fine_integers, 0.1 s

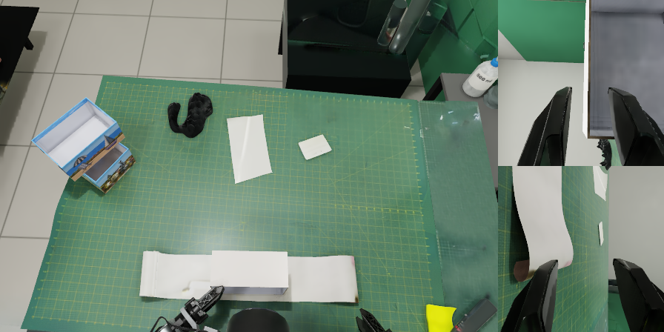R 155 -266 110, 79 53 -32, 37 0 93, 40. L 186 106 138, 73 -69 -1, -2 0 -100, 28. Camera 52 38 1151, 44 2 -90, 8 -100 2
15515,-26561,11009,12533,18597,14952,3997,18636,10610,13835,-7640,17526,-17421,2756

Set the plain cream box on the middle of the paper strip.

15515,-26560,11010,12524,18608,14949,4132,18100,11339,14295,-7444,17491,-17448,2888
